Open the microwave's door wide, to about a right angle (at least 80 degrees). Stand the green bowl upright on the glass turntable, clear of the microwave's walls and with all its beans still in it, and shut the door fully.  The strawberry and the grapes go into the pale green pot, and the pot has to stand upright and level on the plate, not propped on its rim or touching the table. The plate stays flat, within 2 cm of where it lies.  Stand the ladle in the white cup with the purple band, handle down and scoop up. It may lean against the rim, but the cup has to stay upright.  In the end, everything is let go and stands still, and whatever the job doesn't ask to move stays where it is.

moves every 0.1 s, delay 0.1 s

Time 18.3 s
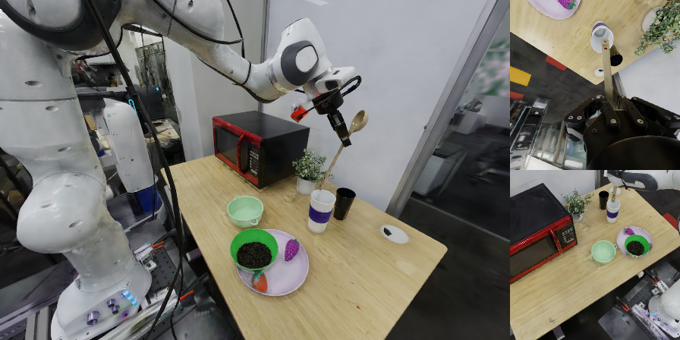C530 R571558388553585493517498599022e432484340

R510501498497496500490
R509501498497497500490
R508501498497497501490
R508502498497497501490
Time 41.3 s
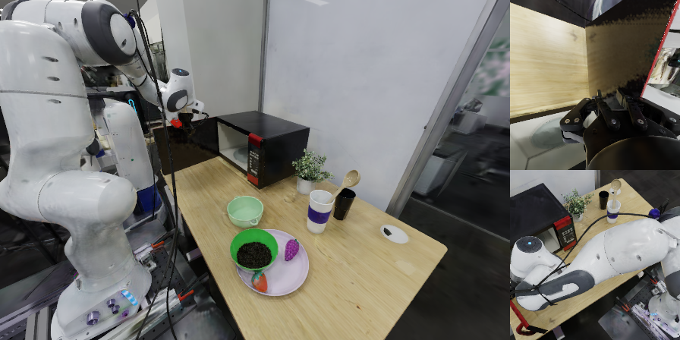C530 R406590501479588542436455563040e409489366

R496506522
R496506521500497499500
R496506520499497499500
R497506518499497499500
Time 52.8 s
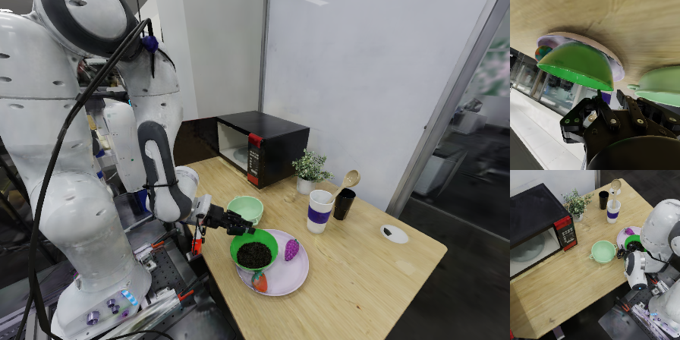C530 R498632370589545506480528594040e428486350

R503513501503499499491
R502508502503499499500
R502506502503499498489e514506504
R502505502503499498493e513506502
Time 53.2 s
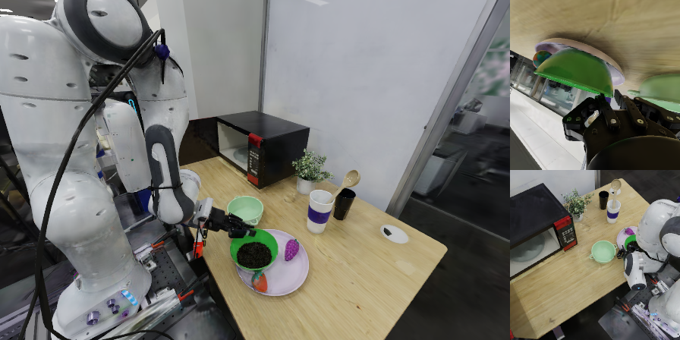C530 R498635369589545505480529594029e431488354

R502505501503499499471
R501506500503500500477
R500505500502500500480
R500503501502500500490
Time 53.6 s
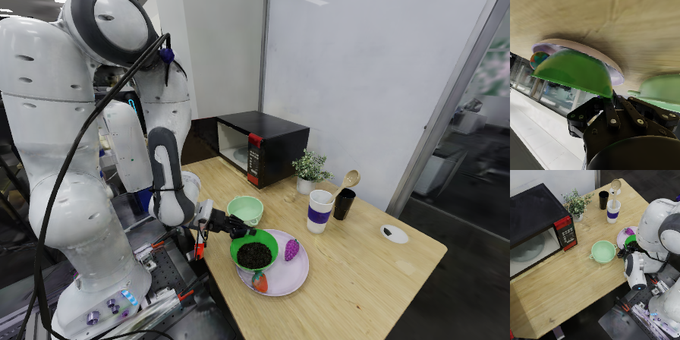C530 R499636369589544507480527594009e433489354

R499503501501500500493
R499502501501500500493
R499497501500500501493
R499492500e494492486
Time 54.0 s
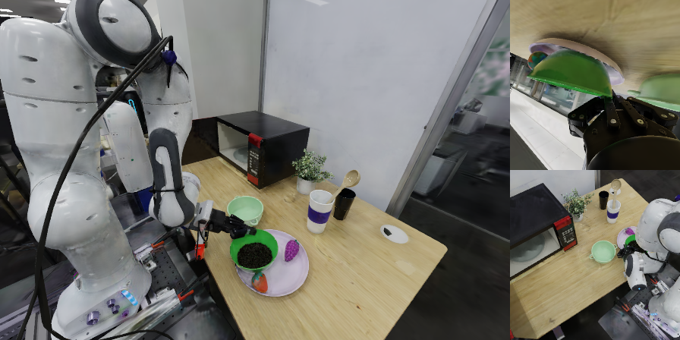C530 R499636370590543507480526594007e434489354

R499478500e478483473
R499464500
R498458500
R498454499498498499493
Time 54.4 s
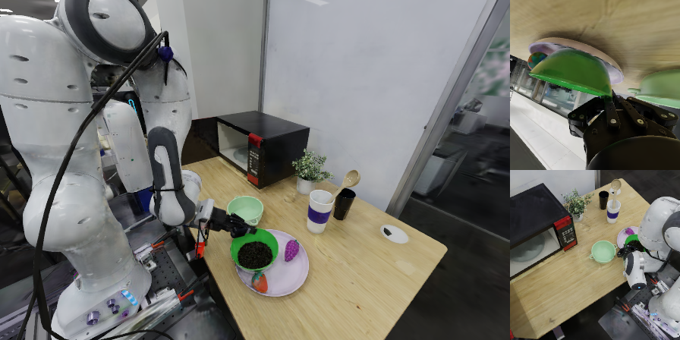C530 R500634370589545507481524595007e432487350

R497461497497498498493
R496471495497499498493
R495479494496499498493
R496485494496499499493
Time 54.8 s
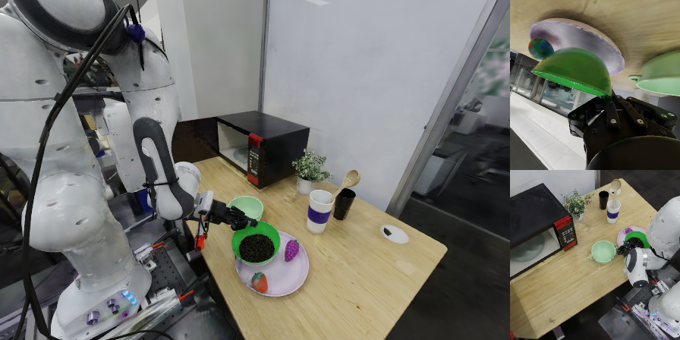C530 R500627371589544508480523595007e425483344

R496487495496499499493
R497487496496500499493
R499487497497500499493
R500487498
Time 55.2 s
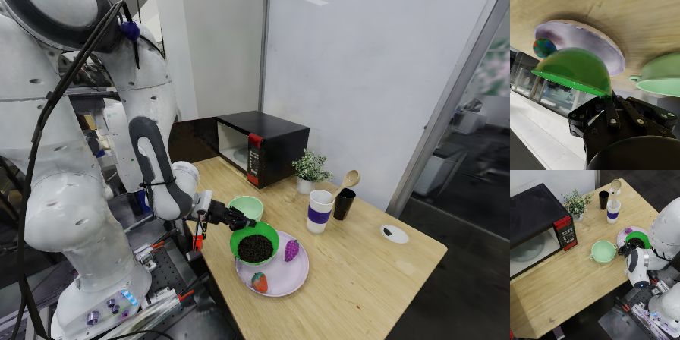C530 R499626370589545508479525595007e423482343

R501489500
R501493500
R501497500
hold
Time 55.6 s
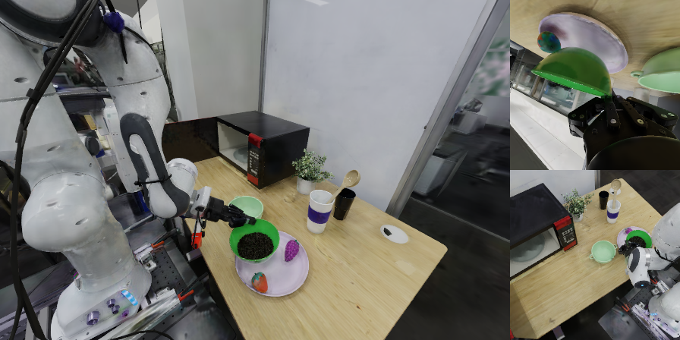C530 R499623370590544507479526594007e419481340

R501503501
R501503501
R501503501
R501503501
R501503501
R501503501
R501503501
R501503501
R501502501
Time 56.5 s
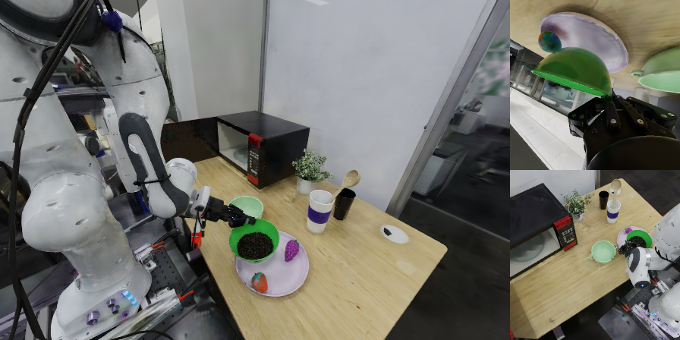C530 R499623370590544507480526594007e419481340

R502501501
R502501501
hold
hold
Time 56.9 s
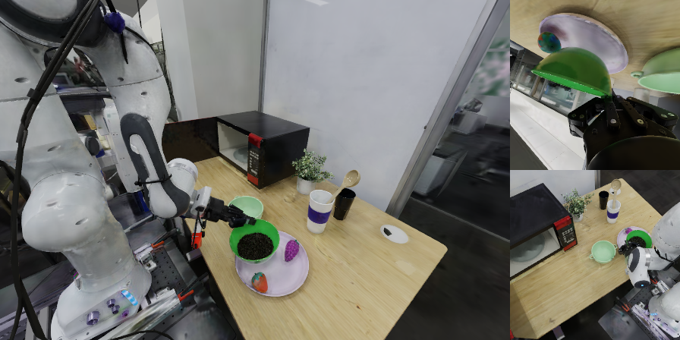C530 R499623370589544507480526594007e420481340

hold
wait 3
R496496509501498499493
R492494517
R487490529501496499493
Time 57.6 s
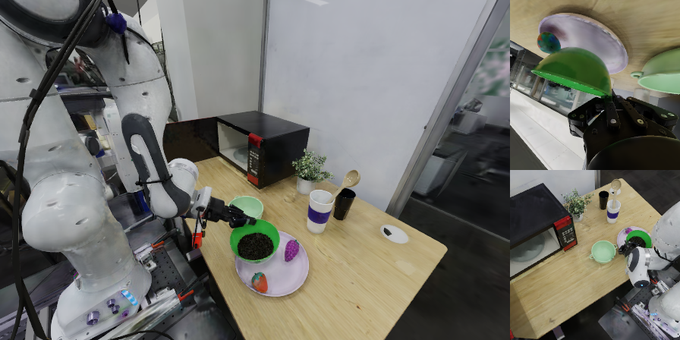C530 R499623370589544507479526594007e420481341

R483486539500495499493
R480483545500494499493
R484484533499495499493
R484484533499494500493
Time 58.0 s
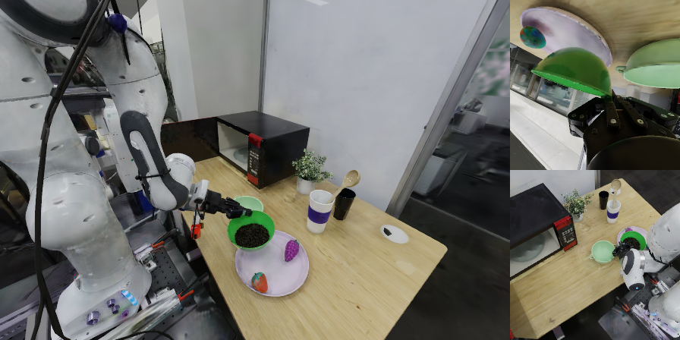C530 R495622381589544511476525594007e417481342

R483485533498494500493
R480484539498493500493
R483486532498494500493
R482487534498494500493
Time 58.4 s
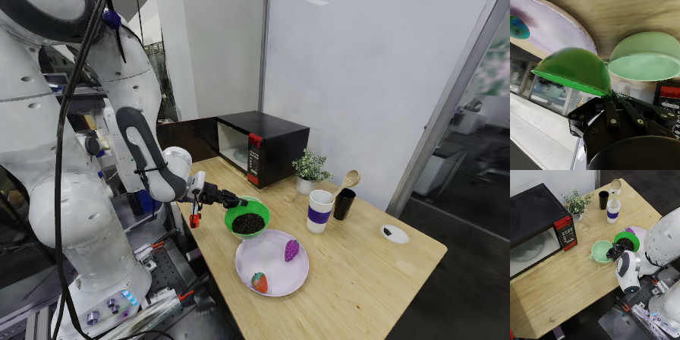C530 R490619391589543516471525592007e414481342

R481488535498493500493
R478488540498492500493
R482490532499493500493
R481492533499493500493
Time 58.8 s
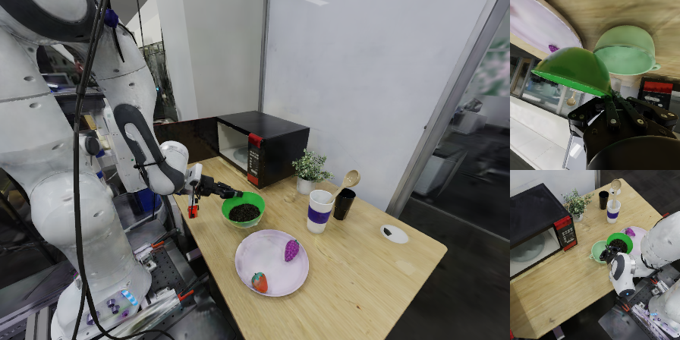C530 R485616401588543522465525590007e412481342

R480494535498492500493
R477496541498491500493
R481498533498493500493
R480500535497493500493
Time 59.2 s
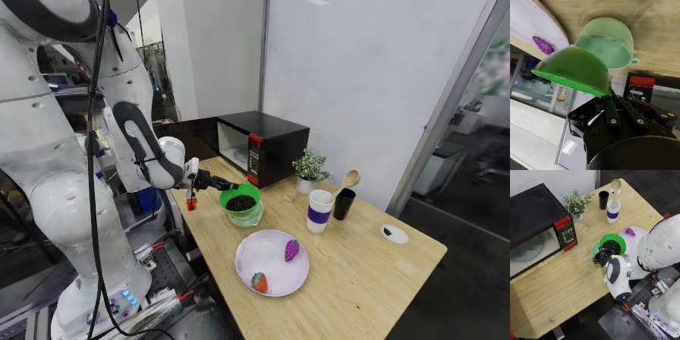C530 R480614412586542529459524588007e411481343

R480501537497492500493
R477501542497491500493
R482502534497493500493
R481502535498493499493
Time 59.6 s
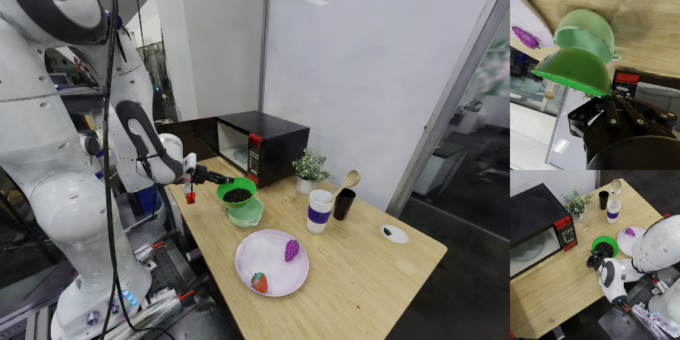C530 R474614422583542535452524584007e411481346

R480502537498492499493
R478501542498491499493
R482500535498492499493
R482500536498492498493
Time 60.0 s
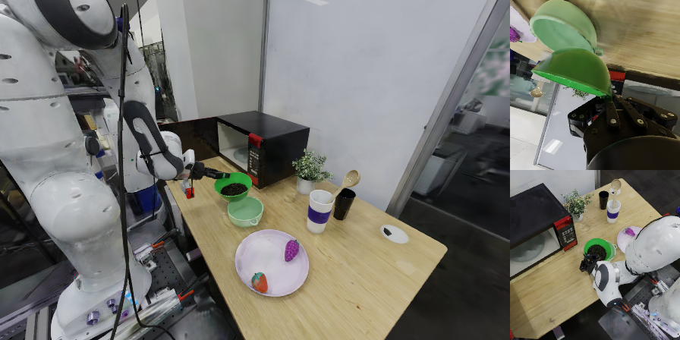C530 R469614432581543541446524581007e413483350

R481500539498491498493
R478500545498490498493
R482500537498491498493
R481500538498491498493
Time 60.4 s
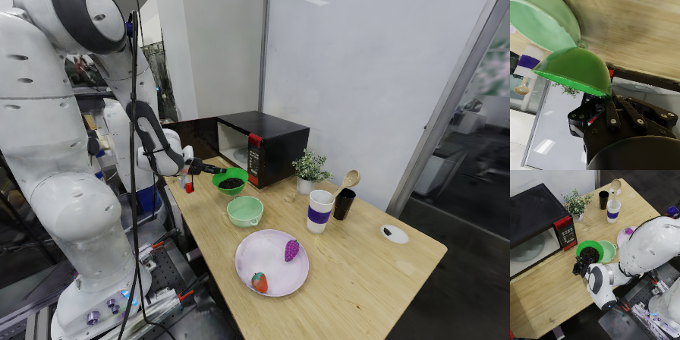C530 R464614443578543546441524577007e414484353

R480500540499490498493
R477499546499489498493
R481500538499491498493
R480500539499491498493
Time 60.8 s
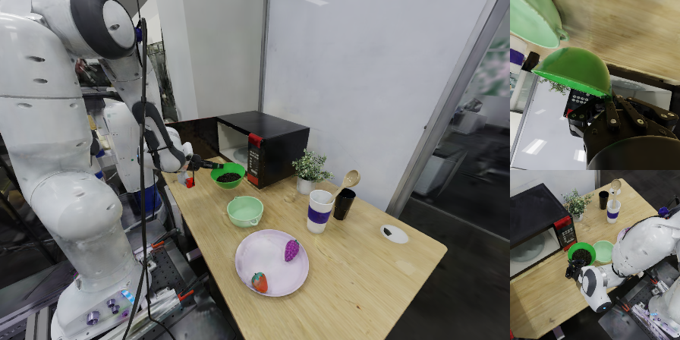C530 R458613453574542552435525572007e416486357

R479501541499490498493
R476500546499489498493
R480500538499491498493
R479501539498490498493
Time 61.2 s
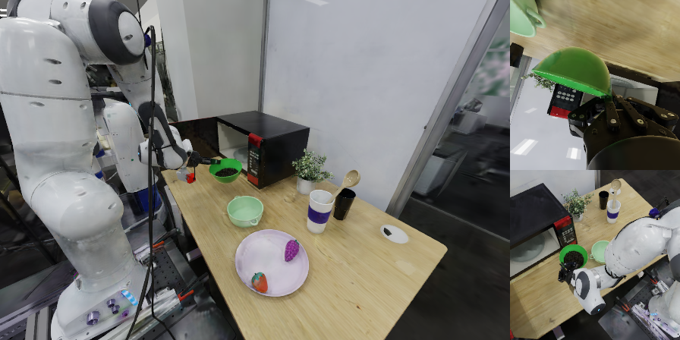C530 R453613463570542558430525567007e417488362

R478501542498489498493
R475500547499488499493
R478501538499491499493
R477501540498490500493
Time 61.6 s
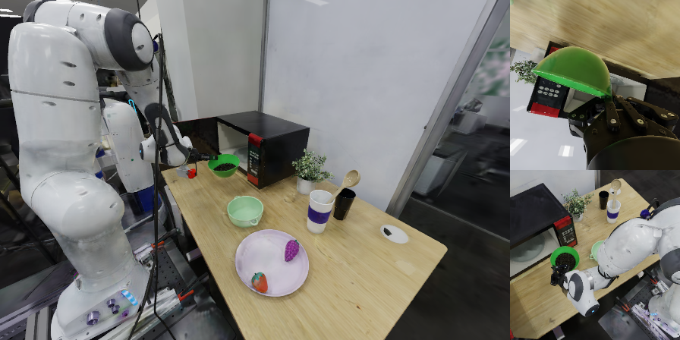C530 R448613474566541563426526561007e419491366

R476502542498489499493
R473501547498488499493
R478501538499490499493
R479502541499490500493
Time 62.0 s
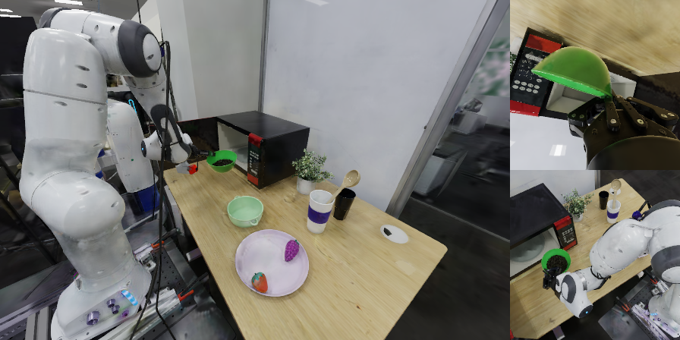C530 R443613484561540568421527555007e420494370

R480502544499490500493
R481501544498490500493
R488502549499490500493
R495503552499490499493
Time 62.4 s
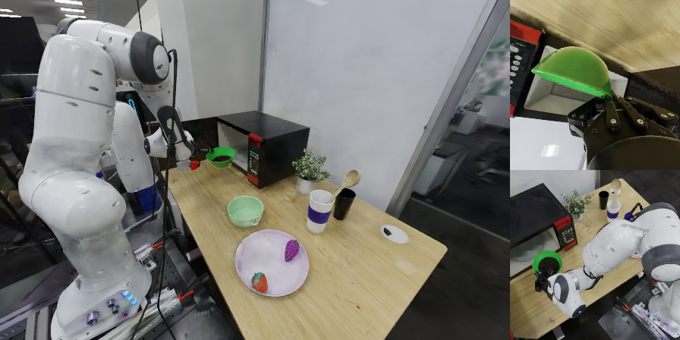C530 R439613495556540572417527550007e422498375

R509504550499492499493
R521506547498494500493
R519506535498496500493
R523506533498496500493
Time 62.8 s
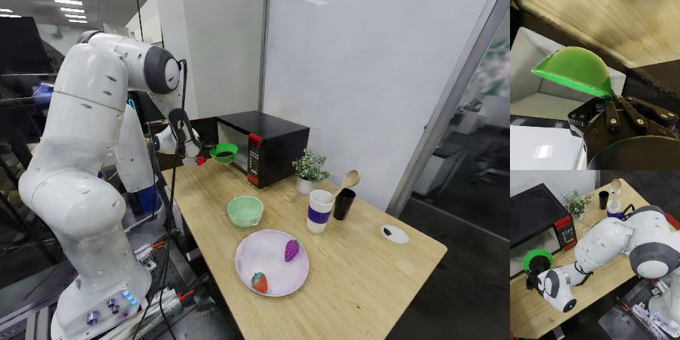C530 R442613507553540575415527546007e426503380

R525506533499497500493
R519504528499496500493
R523504530499497500493
R526504532499496500493
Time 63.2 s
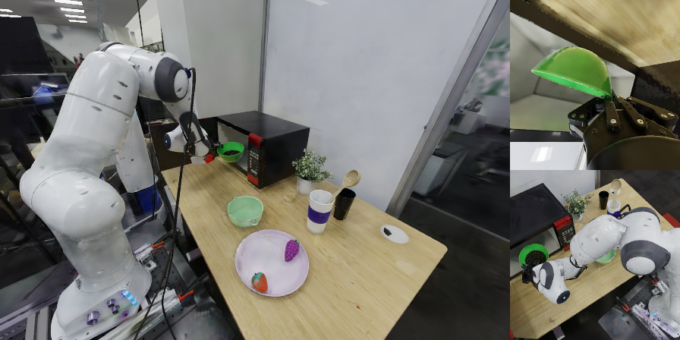C530 R450614514553540575415527546007e430508384

R521503528499496500493
R524504530499496500493
R527505532499497500493
R520504528499497500493
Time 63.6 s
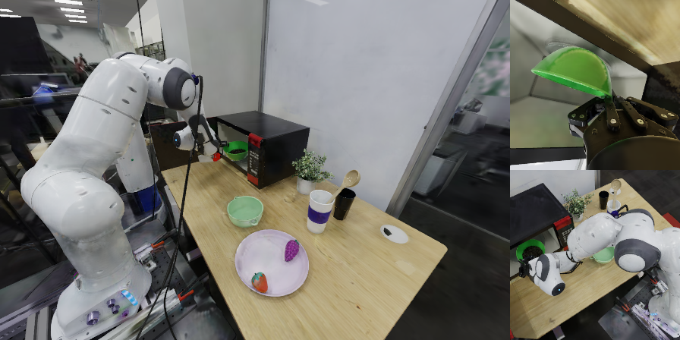C530 R458615521553540575415527546007e433514386

R521506529499497500493
R520507528499497501493
R515506523499497501493
R514507522499497501493
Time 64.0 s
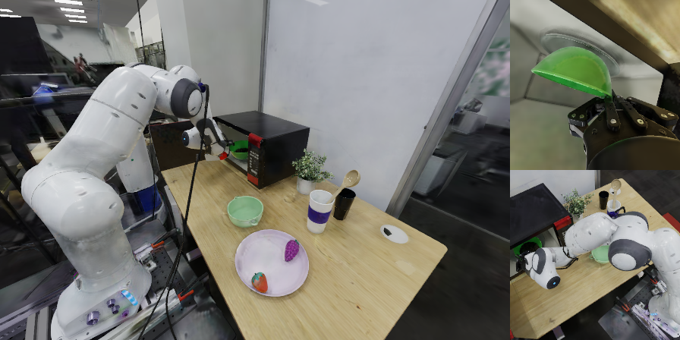C530 R466617527553540574415528546007e436520389

R513507520499497500493
R511507519499497500493
R510507517499497500493
R508506516499497500493
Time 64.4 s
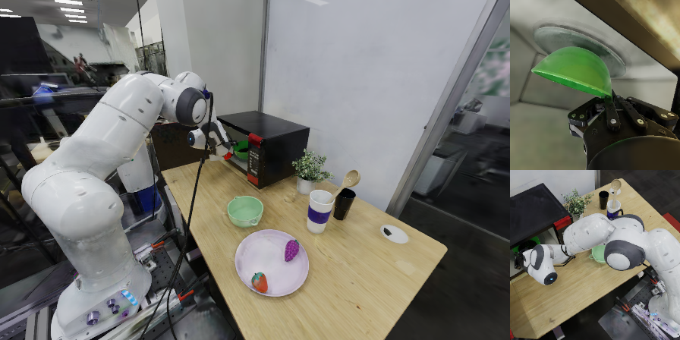C530 R470619531553541574415528545007e438525392

R507505514500497500493
R506504513500497501493
R504503511500497501493
R502504509499497500493
